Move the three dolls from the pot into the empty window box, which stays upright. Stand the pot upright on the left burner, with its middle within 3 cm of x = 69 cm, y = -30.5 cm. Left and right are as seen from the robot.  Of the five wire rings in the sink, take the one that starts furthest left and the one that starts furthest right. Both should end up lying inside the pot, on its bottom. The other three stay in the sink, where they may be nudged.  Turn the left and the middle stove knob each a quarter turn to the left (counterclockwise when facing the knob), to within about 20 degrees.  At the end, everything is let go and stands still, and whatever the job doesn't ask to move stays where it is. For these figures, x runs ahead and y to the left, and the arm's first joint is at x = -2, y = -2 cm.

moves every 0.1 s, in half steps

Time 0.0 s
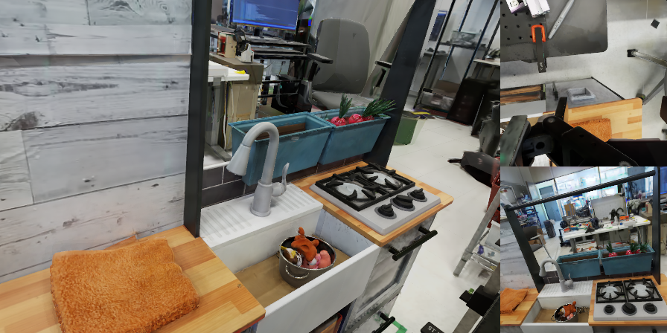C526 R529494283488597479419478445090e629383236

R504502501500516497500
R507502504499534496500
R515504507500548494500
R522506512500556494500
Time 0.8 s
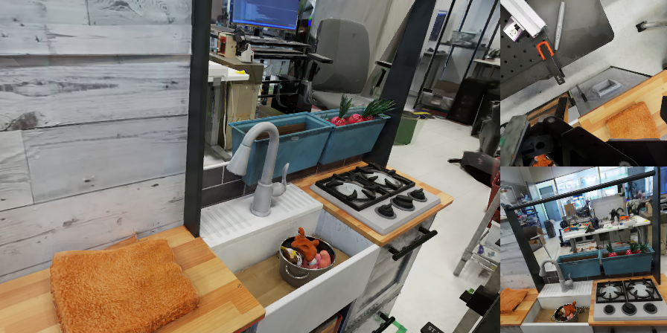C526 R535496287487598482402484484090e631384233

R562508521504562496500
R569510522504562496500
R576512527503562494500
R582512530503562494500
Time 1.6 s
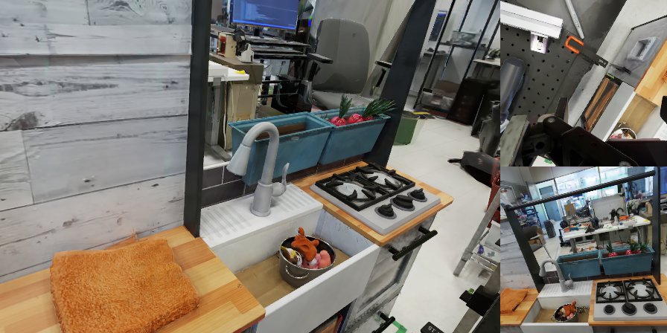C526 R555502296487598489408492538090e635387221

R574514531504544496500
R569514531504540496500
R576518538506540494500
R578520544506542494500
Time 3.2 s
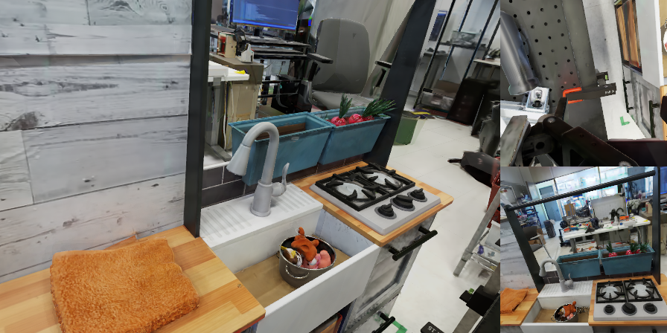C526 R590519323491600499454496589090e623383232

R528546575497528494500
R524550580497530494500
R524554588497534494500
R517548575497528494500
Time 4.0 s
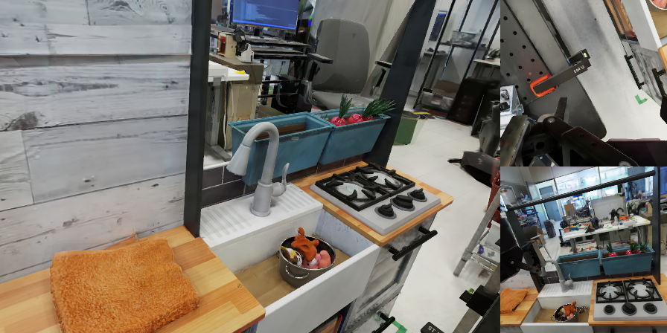C526 R596532344495600500483499599090e620385263

R510552579499530496500
R511554584499532496500
R514558592500534494500
R514550578500528494500
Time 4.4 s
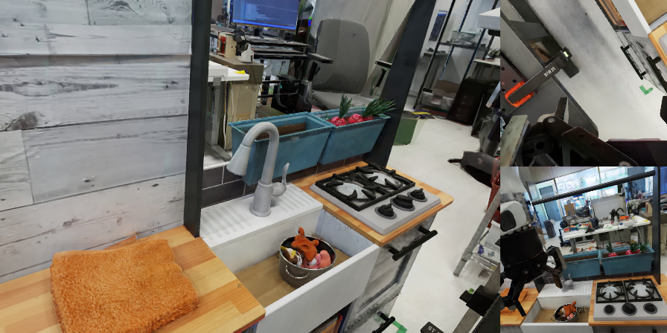C526 R598538354497600500498500600090e620389276

R513554579500526494500
R510556582500528494500
R510558591500530494500
R507550576500524494500
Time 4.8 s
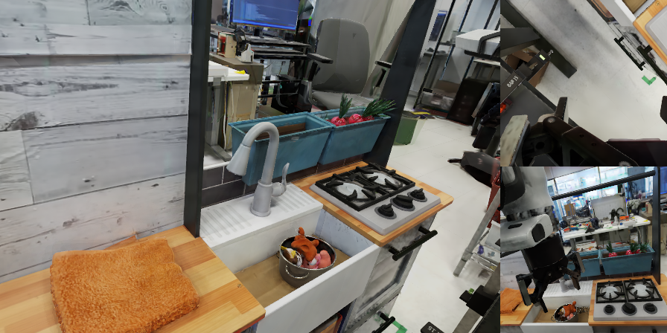C526 R600545364498600500512500599090e619395287

R509552581500516497500
R510554582500508497500
R513558591
R513550577
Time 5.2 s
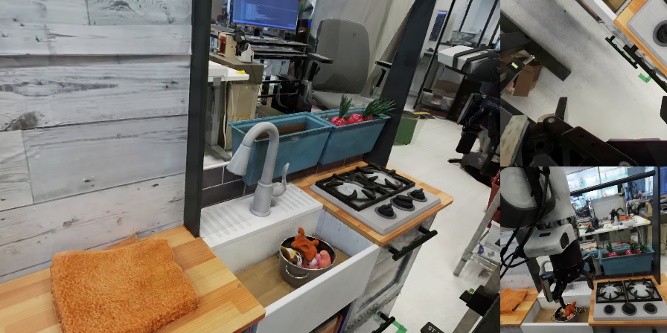C526 R601552374498600500517500599090e619402296

R513552577
R514554581
R517556587
R516548574
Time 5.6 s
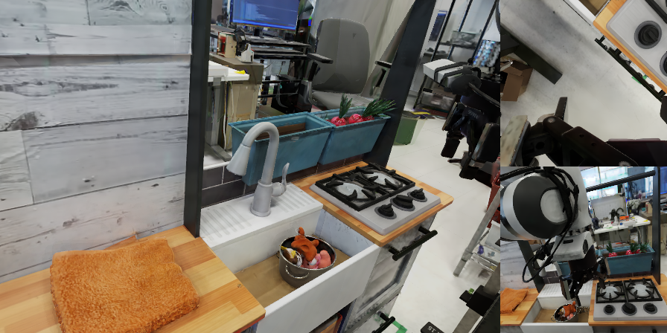C526 R602559385499600501519499598090e618410304

R517552575
R517554578
R518556585
R517548572
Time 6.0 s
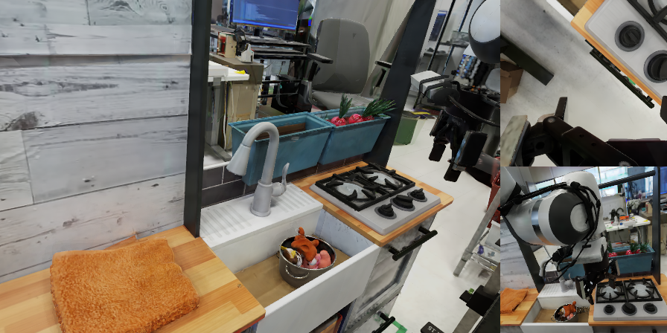C526 R603564394499600501519499598090e618418311

R519552574
R517554578
R517556584
R514550572
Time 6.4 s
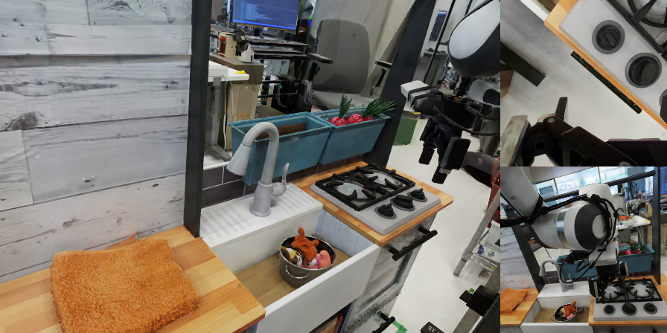C526 R605572405500600501518499598090e618429317

R514548567
R512542558
R512536553
R509530547
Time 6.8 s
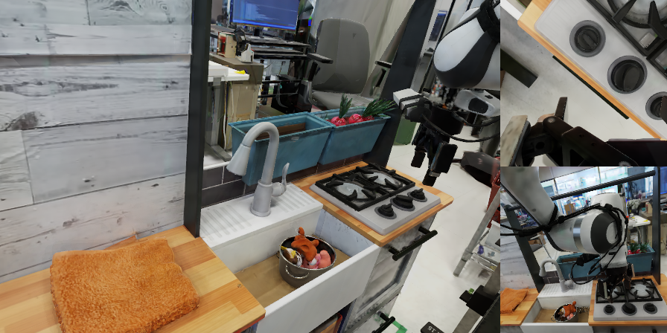C526 R606577412500600501518499598090e618438321

R508526540
R507522533
R507518527
R508516523
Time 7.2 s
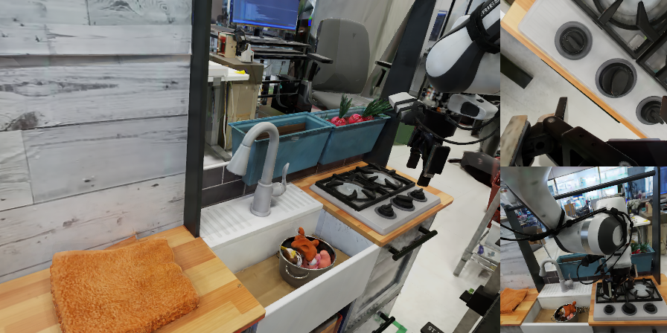C526 R607580417500600501518499598090e618443322

R508514523
R508514520
R507512516
R505510511
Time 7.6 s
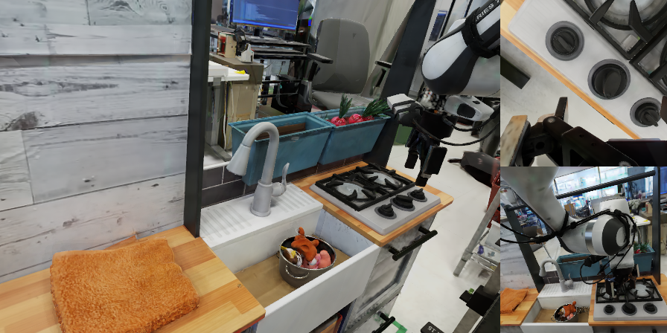C526 R607582419500600501518499598090e619446323

R506506506
R506504503
R504502501
R506502500
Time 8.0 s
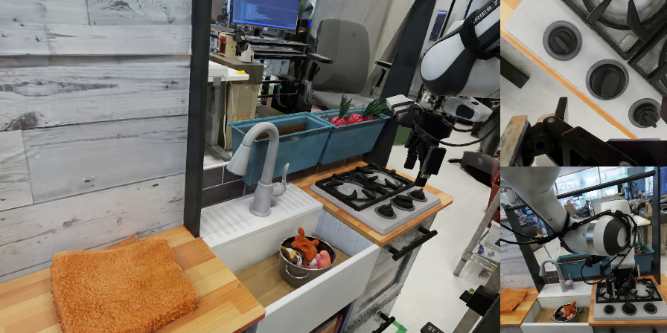C526 R608582420500600501517499598090e619448324

hold
hold
hold
hold
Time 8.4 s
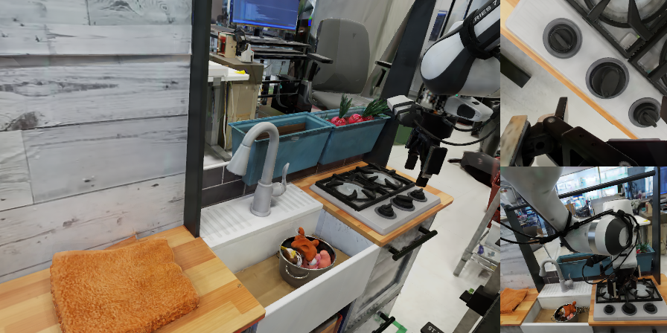C526 R608582420500600500517500599090e619448324

hold
hold
hold
R501516501500500500485
R503534503500500500485
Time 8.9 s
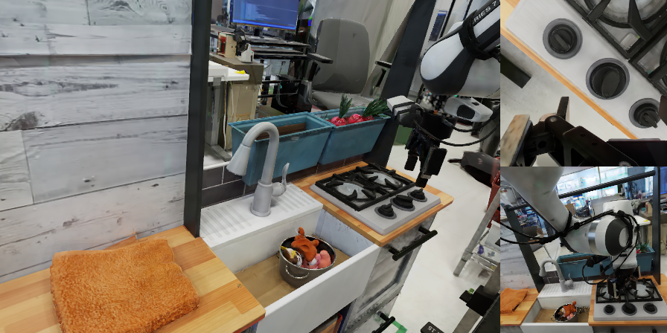C526 R608583420500600500517500599082e619449324

R506552506500500500473
R507558507501500499483
R507548510501500499486
R503542511503500500494
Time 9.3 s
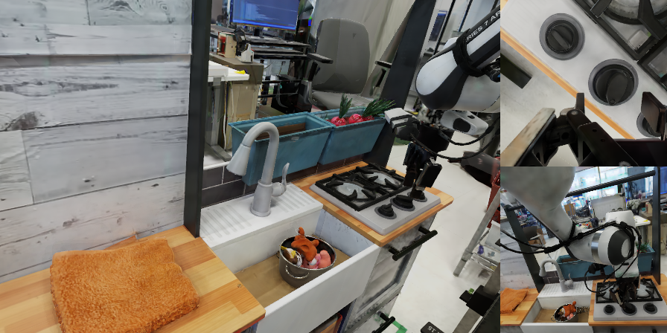C526 R609590419500600498517502599060e619454325

R501532513
R498528513
R500524511
R498522510
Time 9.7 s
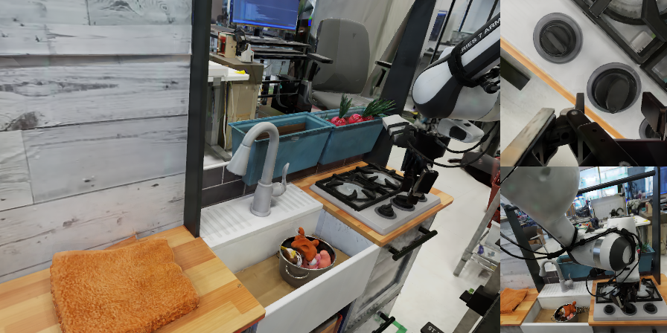C526 R609594420500600498517502599060e619459325

R500520508
R500520508
R500522508
R500516508
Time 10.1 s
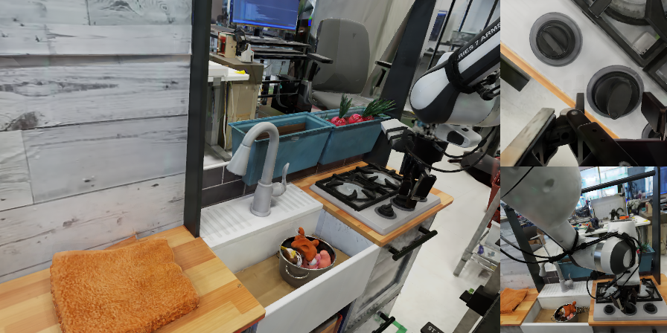C526 R609597420499600498517502599060e619462325

R500510508
R500506508
R500502508
R500502506
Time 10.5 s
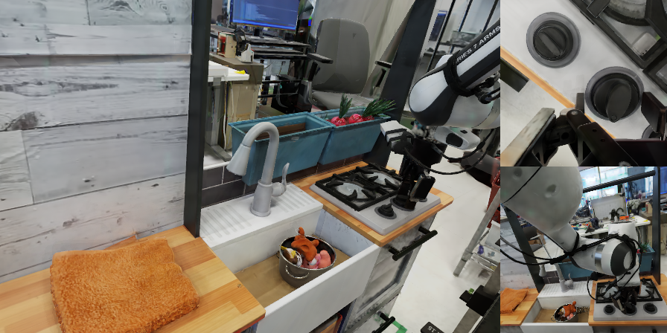C526 R609598420499600499517501599060e619463325

R500502506
R500502503
hold
hold
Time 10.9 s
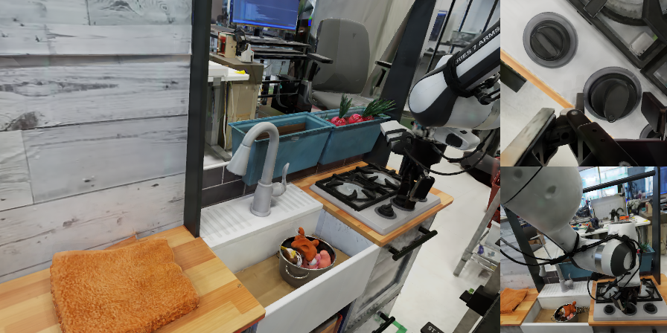C526 R609598421500600500517500599060e619463325

hold
hold
hold
R501498499500500500460
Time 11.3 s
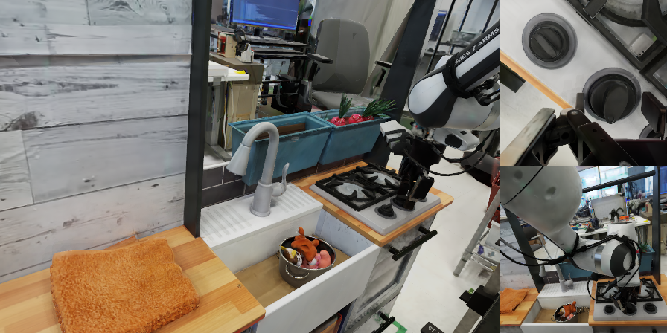C526 R609598421500600500517500599059e618463325

R500498497499500499460
R500498497499500499460
R500498500500500500460
R500500500500500500460
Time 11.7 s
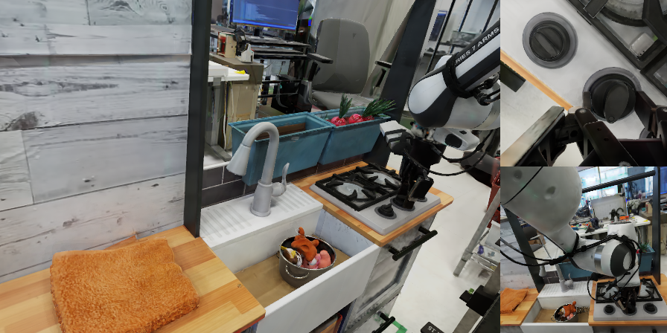C526 R609598421500600500517500599048e618463325

R500500500500500500460
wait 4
R500500500500478500490
R500500500500456500490
R500500500500422500490
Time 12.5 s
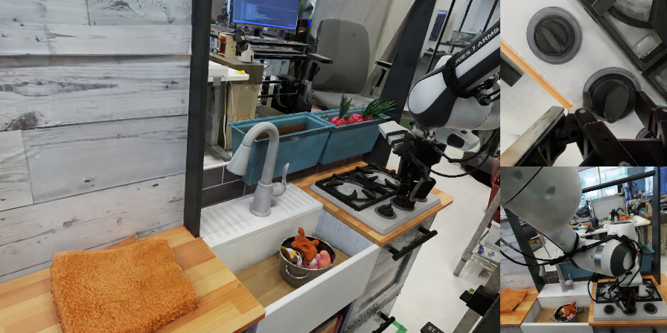C526 R609598421500600500504500600048e619463325

R500500500500396500490
R500500500500374500490
R500500500499360501490
R500500497499354501490
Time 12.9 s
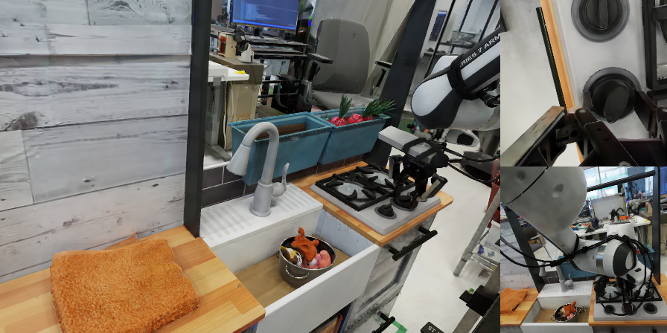C526 R609598421501600500445500584048e621464325

R500500497499354501490
R500500497497366500490
R500500497497380500490
R501500499497412500490
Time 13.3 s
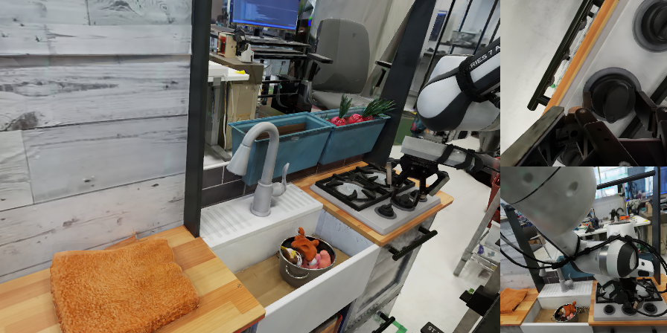C526 R609598421500600501405500532048e625464325

R501500499497438500490
R503500497497464500514
R503498497497480500511
R503498497497490500511
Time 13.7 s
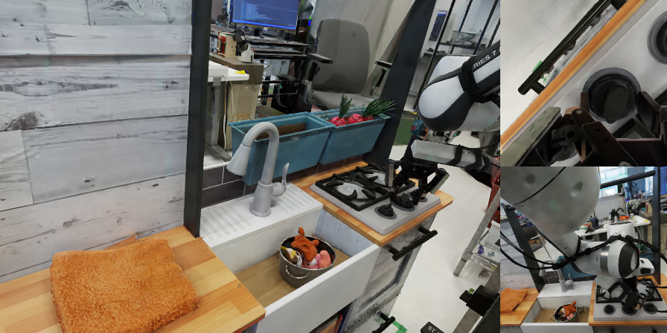C526 R609598421499600501401499514056e626464325

R503498497497494500506
R504498499
R507498499
R508498500
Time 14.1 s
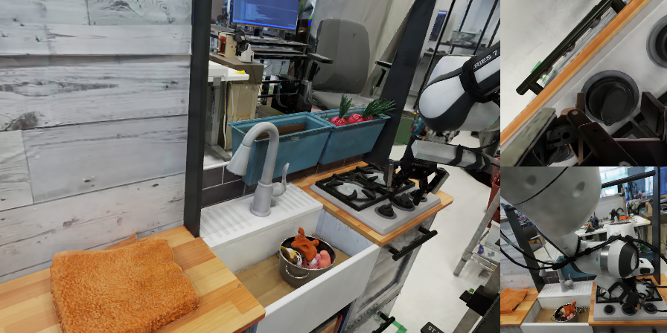C526 R608598420499600500401499512059e627464325

R507498502
R503498503
hold
R497502503
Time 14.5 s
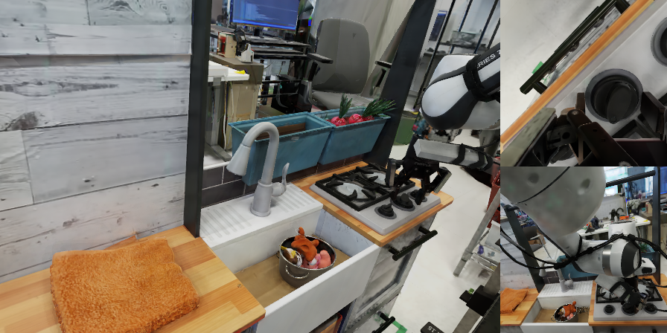C526 R609598421499600500401499511059e628465325

hold
hold
hold
hold
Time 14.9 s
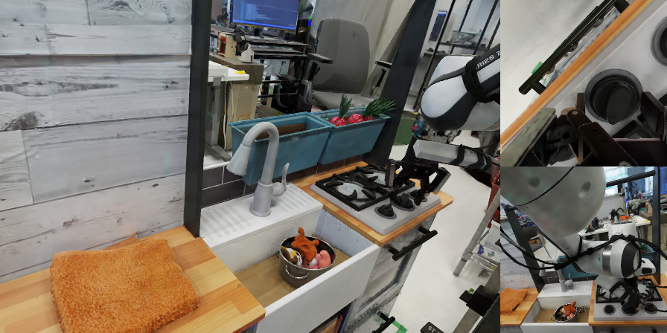C526 R609598421499600500401499512059e628465325

hold
hold
hold
R501484499
R501468499
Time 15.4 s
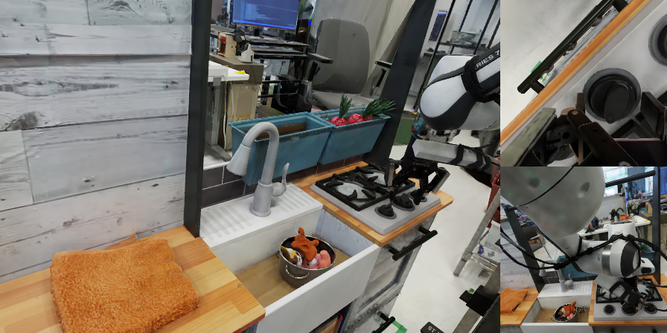C526 R609598421499600500401499511059e628465325

R497454494
R493444490
R479444473
R467450454
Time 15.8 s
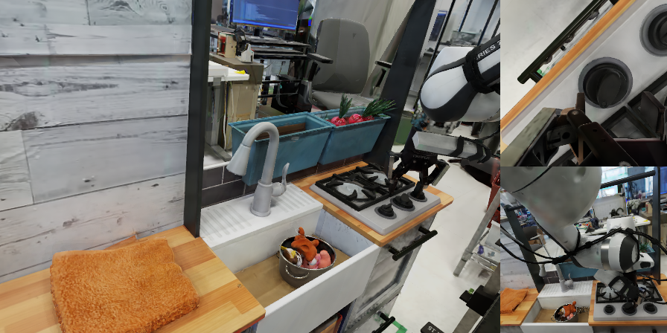C526 R607593422499600501401499510059e627462325

R450462437496504499495
R438470427497504500495
R438482427499506499494
R447492431501508499500
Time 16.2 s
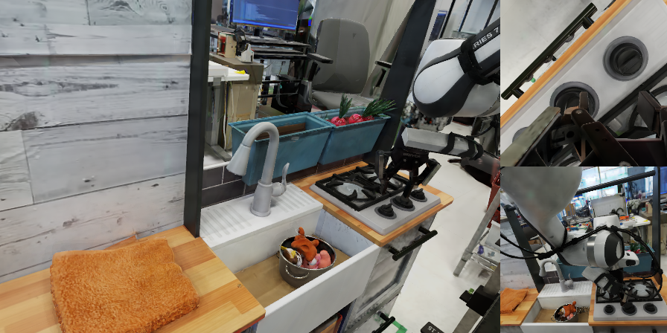C526 R597592415499600499401499510052e624456325

R461496440501508499500
R481494454501508499500
R498500469501506499500
R509502480503506497500
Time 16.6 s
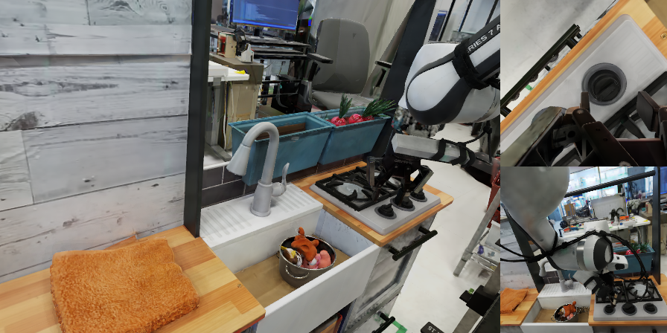C526 R592594410499600498401500512052e621454325

R512506486504504499500
R510510490504504499500
R507510490
R504512493
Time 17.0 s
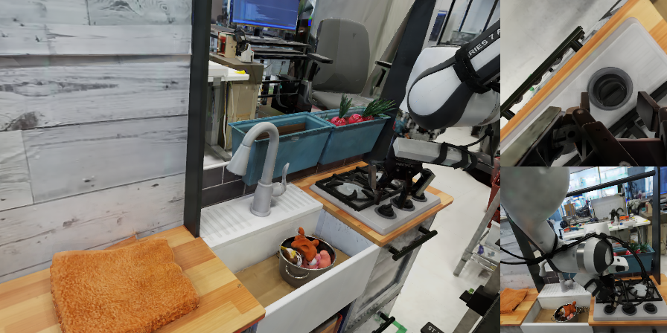C526 R593595409500600498401500512052e621454325

R503516494503504500500
R501520496504504501500
R501516499504506501500
R501510501506504500500
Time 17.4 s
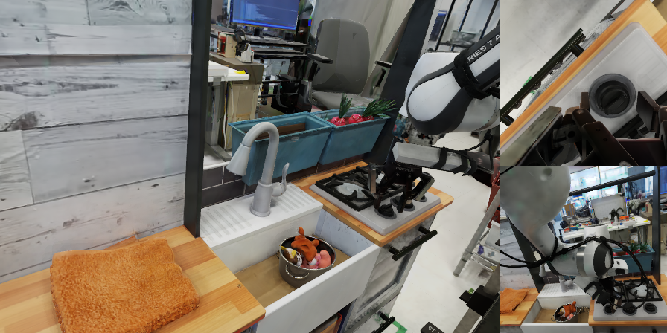C526 R593597408500600498401500512052e621455325

R503504503506504500500
R501500504506504500500
R501500504504506501500
R501500504503506500500
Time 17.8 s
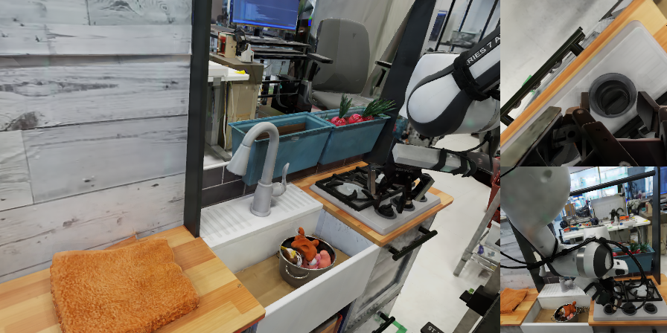C526 R593598409500600499401500512052e621456325

hold
hold
hold
R499500496
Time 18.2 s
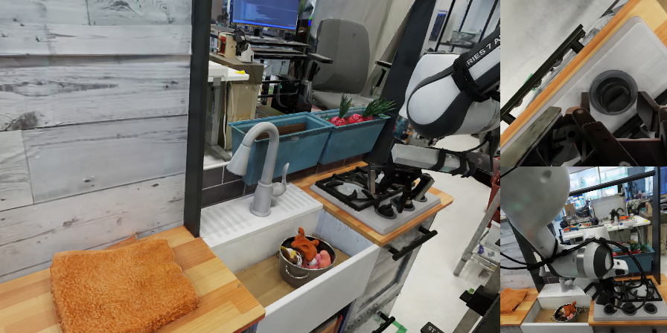C526 R593598409501600500401501514052e620456325

R499500496
R500500494
R499500496
hold
hold
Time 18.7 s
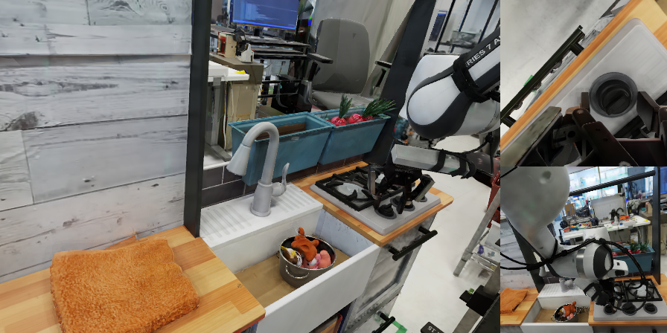C526 R593598409500600499401500514052e620456325

R500498500500498500460
R500498500500498500460
R500498500500498500460
R500498500500498500461
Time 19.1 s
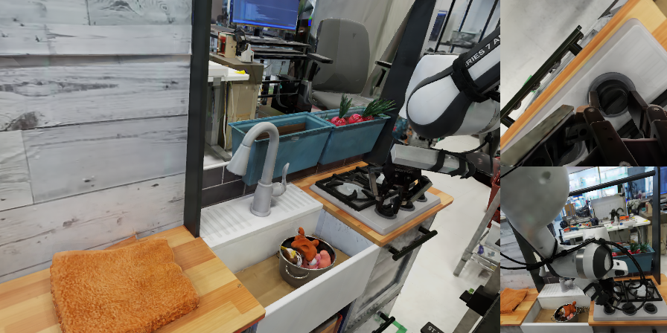C526 R593598409500600500401500515035e620456325

R504498499500498500465
R504498499500498500465
R504498499500498500465
R504498499
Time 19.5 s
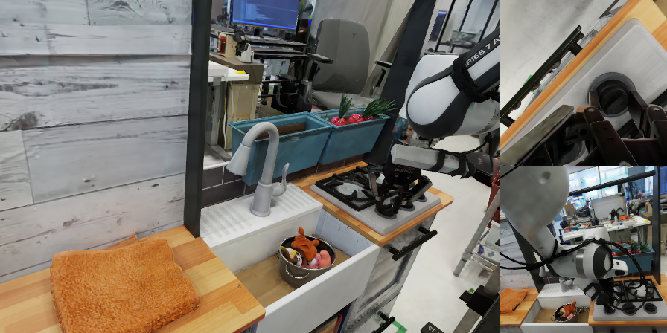C526 R593598409500600500401500514035e620456325

hold
hold
hold
R504498499500478500490
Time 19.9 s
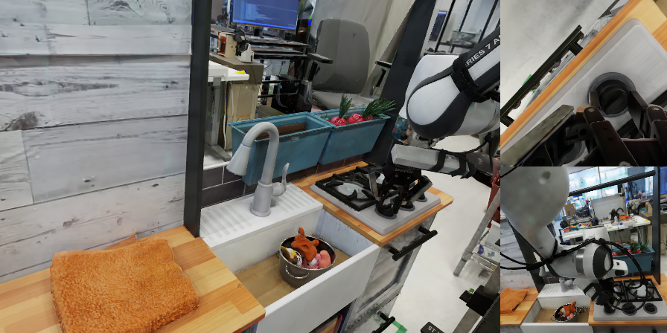C526 R593598409500600500401500514035e620456325

R504498499500454500490
R504498499500420500490
R504498499500394500490
R504498499500372500490
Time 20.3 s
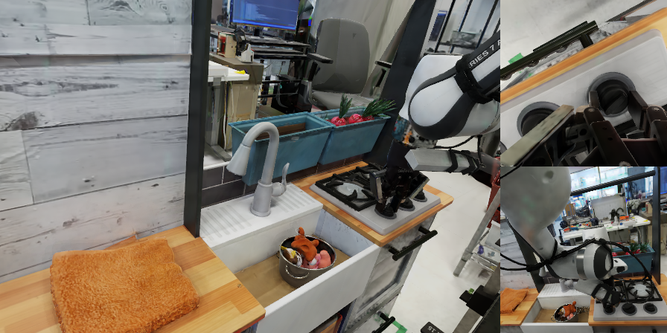C526 R593598409500600501404500473035e622456325

R504498499499358499490
R504498499499354499490
R504498499497352497490
R504498499497366497490
